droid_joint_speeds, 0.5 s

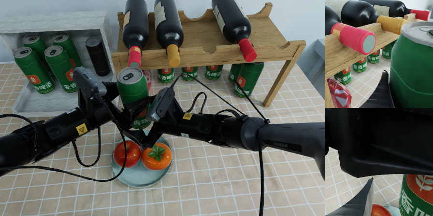R joints 29 98 -44 -48 -44 29, 328 13 171, 47 85 -26, 87 -49 -1, 98. L joints -26 89 -46 47 -40 -39, 343 4 239, 56 -81 -14, -82 -57 3, 65. Camera 13 -37 595, 62 -4 -79, -10 -99 -3

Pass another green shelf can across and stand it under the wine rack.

[-0.01, 0.00, 0.00, 0.00, 0.02, 0.01, 0.50, -0.01, 0.00, 0.00, 0.00, 0.01, 0.00, 0.50]
